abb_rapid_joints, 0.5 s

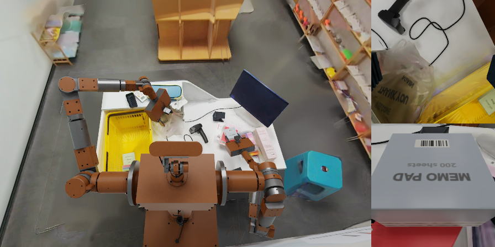R joints 74 -83 -73 -107 49 43 -44, 398 -350 100, 84 22 -50, 25 -97 0, 75. L joints -30 77 26 -99 -133 56 49, 409 75 344, -15 -30 -94, -90 43 0, 88. Camera -176 -23 1370, 47 -1 -88, -1 -100 1
T_ROB_R: MoveAbsJ [74.5,-82.6,-73.1,-106.9,48.5,43.4,-43.9], vmax, fine, tool0;
T_ROB_R: g_MoveTo 74.6;
T_ROB_L: MoveAbsJ [-29.6,76.8,25.6,-98.6,-133.5,56.0,48.8], vmax, fine, tool0;
T_ROB_L: g_MoveTo 87.9;

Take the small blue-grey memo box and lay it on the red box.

T_ROB_R: MoveAbsJ [74.5,-82.6,-73.2,-106.8,48.8,43.3,-43.9], vmax, fine, tool0;
T_ROB_R: g_MoveTo 87.6;
T_ROB_L: g_MoveTo 88.0;
